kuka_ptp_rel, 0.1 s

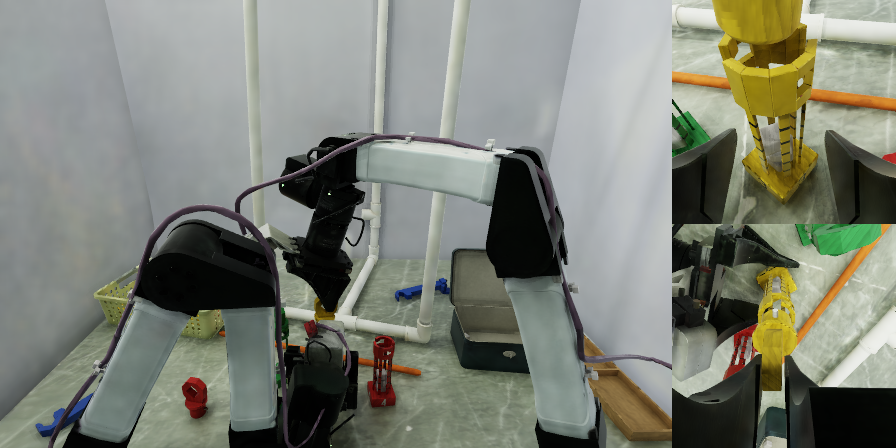R joints 56 111 112 -79 -12 -50, 210 22 186, -5 30 -95, 96 29 4, 12. L joints -82 120 28 77 -76 -13, 214 23 39, 100 -6 -6, -6 -100 -1, 64. Camera -321 -11 520, 94 3 -35, 3 -100 0

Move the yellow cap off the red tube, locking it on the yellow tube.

R: PTP_REL {A1 -0.04, A2 -0.04, A3 -0.02, A4 0.04, A5 0.00, A6 0.06}
R: GRIP(0.0)
